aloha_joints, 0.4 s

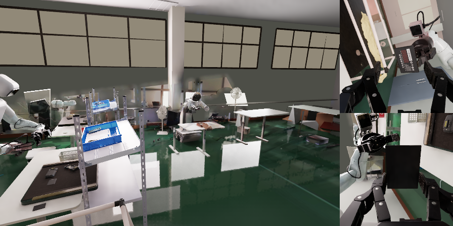R joints 71 -19 -74 75 -23 -78 62, 241 -93 394, -1 93 -36, 5 -35 -93, 52. L joints -29 44 14 -70 42 83 -55, 277 26 390, 22 -98 -4, -27 -10 96, 67. Camera 898 -1632 938, 32 92 -21, 95 -33 0
[-0.503, 0.772, 0.240, -1.215, 0.733, 1.446, -0.955, 0.69, 1.245, -0.328, -1.292, 1.309, -0.395, -1.361, 1.076, 0.53]

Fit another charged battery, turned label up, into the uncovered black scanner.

[-0.449, 0.828, 0.382, -1.190, 0.526, 1.498, -1.077, 0.68, 1.136, -0.326, -1.275, 1.365, -0.216, -1.397, 1.006, 0.39]
